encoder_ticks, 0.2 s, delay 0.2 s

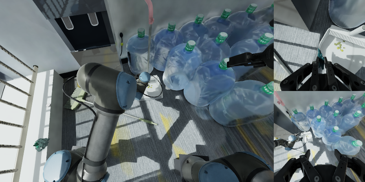R joints -72 -55 -110 -78 83 15, 381 -375 726, 49 1 -87, 2 -100 0, 88. L joints -111 -143 -100 -20 101 -52, 587 16 132, 22 14 -97, 54 -84 0, 24. Camera 75 -31 1065, 47 7 -88, 7 -100 -5
1223,1421,793,1166,2995,2215,88,790,424,913,1825,3202,1453,24

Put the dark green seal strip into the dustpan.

1223,1421,793,1166,2995,2215,88,710,300,1148,1714,3210,1453,0
